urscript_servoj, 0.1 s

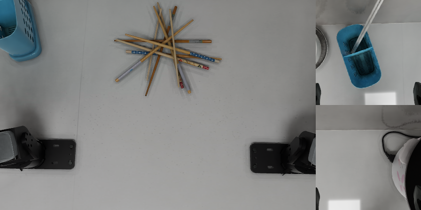R joints -12 77 99 -84 -5 -12, 275 -357 303, 47 -1 -88, 1 -100 2, 98. L joints 12 78 98 -84 6 12, 278 352 294, 45 -2 -89, -2 -100 1, 98. Camera -2 6 712, 18 1 -98, 2 -100 -1
servoj([-0.2170, 1.3496, 1.7249, -1.4682, -0.0869, -0.2087]) # right
rq_move(0) # right
servoj([0.2156, 1.3603, 1.7087, -1.4670, 0.1124, 0.2091]) # left
rq_move(0) # left

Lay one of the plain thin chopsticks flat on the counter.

servoj([-0.2007, 1.3422, 1.7196, -1.4688, -0.0793, -0.1936]) # right
rq_move(103) # right
